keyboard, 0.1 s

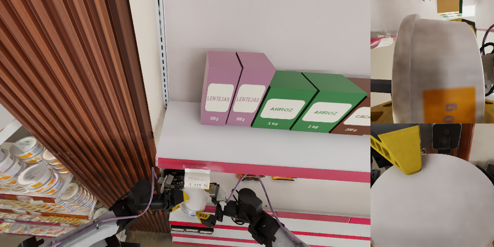R 84 658 219, -92 25 30, 32 3 95, 93. L 15 656 221, 97 21 12, 21 -98 -4, 53. Camera 852, 2 71 71, 100 -3 0

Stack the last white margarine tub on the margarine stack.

R> f1 x11 L> x41
